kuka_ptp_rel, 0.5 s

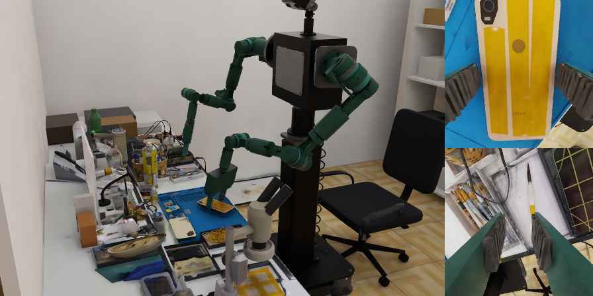R joints -94 64 100 -114 26 100 37, 385 -415 102, 20 1 -98, -34 -94 -8, 27. L joints 49 97 -29 -58 -28 71 -12, 381 53 41, 15 -21 -97, -84 -54 -1, 78. Camera 937 1680 915, -32 -88 -34, -94 34 0

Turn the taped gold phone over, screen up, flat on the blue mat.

R: PTP_REL {A1 -6.33, A2 13.66, A3 -0.53, A4 -13.63, A5 -3.73, A6 -9.87, A7 34.78}
R: GRIP(40.4)
L: PTP_REL {A1 10.16, A2 -7.64, A3 8.43, A4 -19.95, A5 26.02, A6 -4.57, A7 -6.45}
L: GRIP(65.4)
